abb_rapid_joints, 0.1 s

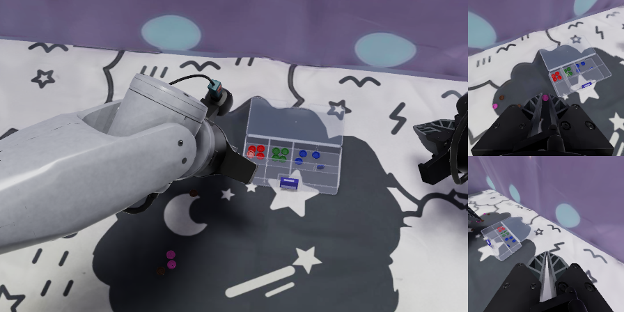R joints -21 -38 -20 -60 80 -3 23, 574 -265 73, 62 48 -62, 61 -79 0, 0. L joints 33 -71 -9 -71 -93 43 36, 532 -8 46, 42 -20 -88, -44 -90 -1, 10. Camera 89 -54 842, 49 3 -87, 6 -100 0
T_ROB_R: MoveAbsJ [-20.9,-38.5,-20.0,-59.8,80.2,-3.3,23.4], vmax, fine, tool0;
T_ROB_R: g_MoveTo 0.0;
T_ROB_L: MoveAbsJ [32.9,-70.8,-9.4,-70.7,-93.1,43.2,35.8], vmax, fine, tool0;
T_ROB_L: g_MoveTo 9.9;

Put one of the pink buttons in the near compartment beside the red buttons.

T_ROB_L: MoveAbsJ [32.7,-78.1,-9.8,-64.2,-93.9,42.2,37.7], vmax, fine, tool0;
T_ROB_L: g_MoveTo 3.0;
